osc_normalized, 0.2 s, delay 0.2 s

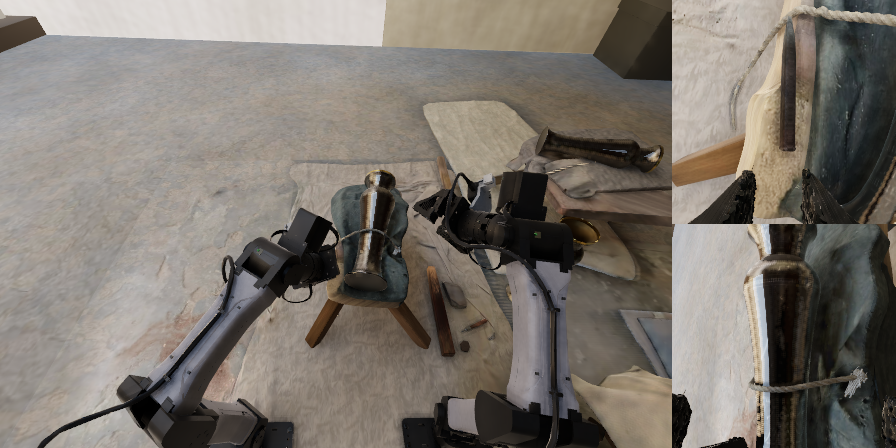R 329 -182 405, 70 50 -50, -5 -67 -74, 93. L 283 46 293, 51 -30 -81, 9 -91 40, 25. Camera -115 28 870, 68 -1 -73, -2 -100 0

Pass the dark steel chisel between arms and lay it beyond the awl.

[0.001, 0.000, 0.002, -0.007, 0.000, -0.002, -1.00, 0.076, -0.046, -0.067, -0.002, -0.005, 0.002, 0.49]
